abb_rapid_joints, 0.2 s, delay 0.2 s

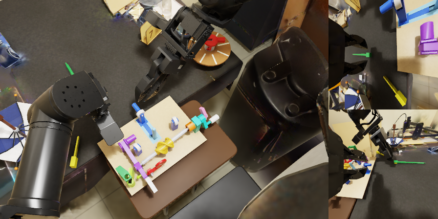R joints 91 -156 -59 -66 -155 41 3, 461 31 105, -4 71 -70, 2 -70 -71, 22. L joints -50 31 -56 -77 -82 -45 -55, 572 155 48, 45 0 -89, 3 100 2, 43. Camera 134 182 787, 35 -24 -91, -58 -82 0
T_ROB_R: MoveAbsJ [91.1,-156.0,-58.7,-65.8,-155.3,41.1,2.6], vmax, fine, tool0;
T_ROB_R: g_MoveTo 21.9;
T_ROB_L: MoveAbsJ [-50.1,31.1,-55.9,-77.0,-82.0,-45.0,-54.9], vmax, fine, tool0;
T_ROB_L: g_MoveTo 42.7;

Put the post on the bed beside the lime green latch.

T_ROB_R: g_MoveTo 22.0;
T_ROB_L: MoveAbsJ [-50.4,30.0,-56.6,-73.9,-84.1,-43.5,-51.7], vmax, fine, tool0;
T_ROB_L: g_MoveTo 44.3;
